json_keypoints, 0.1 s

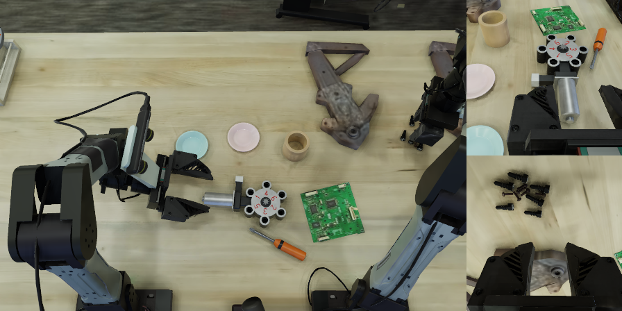R 378 -392 93, -2 2 -100, -95 32 2, 39. L 232 78 87, -8 -95 -31, -100 9 1, 58. Camera -14 7 893, 38 1 -93, 1 -100 -1
{"right": {"points": [380.4, -393.4, 212.5, 406.3, -401.0, 91.9, 350.6, -382.1, 93.1]}, "left": {"points": [241.7, 191.6, 124.0, 192.7, 81.3, 87.2, 270.5, 74.6, 86.4]}}

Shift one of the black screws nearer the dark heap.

{"right": {"points": [381.3, -394.0, 215.4, 407.9, -401.6, 95.1, 353.0, -383.0, 95.7]}, "left": {"points": [241.8, 191.6, 124.0, 192.6, 81.3, 87.4, 270.5, 74.6, 86.5]}}
